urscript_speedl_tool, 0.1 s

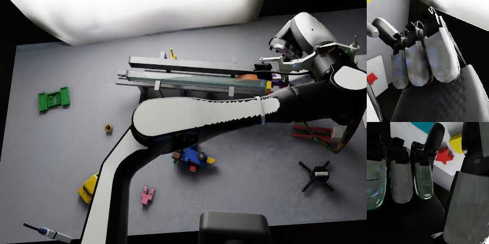R 532 713 211, -31 94 -15, -45 -29 -85, 29, tips 48 101 69, 50 47 74, 23 76 8, 36 74 -7, 49 74 -22. L 147 645 312, -2 100 0, 13 1 99, 10, tips 27 -97 62, 26 -60 64, 13 -81 2, 28 -79 -10, 44 -78 -23. Camera 852, -10 95 29, 99 11 0

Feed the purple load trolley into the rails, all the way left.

speedl(in_tool([0.000, 0.000, 0.000, 0.00, 0.00, 0.00]), a=5) # right
rq_move(160) # right
set_thumb([0.000, 0.000, 0.000]) # right
set_index([0.000, 0.000, 0.000]) # right
set_middle([0.000, 0.000, 0.000]) # right
set_ring([0.000, 0.000, 0.000]) # right
set_little([0.000, 0.000, 0.000]) # right
speedl(in_tool([0.026, -0.003, 0.005, 0.00, 0.00, 0.00]), a=5) # left
rq_move(255) # left
set_thumb([0.000, 0.000, 0.000]) # left
set_index([0.000, 0.000, 0.000]) # left
set_middle([0.000, 0.000, 0.000]) # left
set_ring([0.000, 0.000, 0.000]) # left
set_little([0.000, 0.000, 0.000]) # left
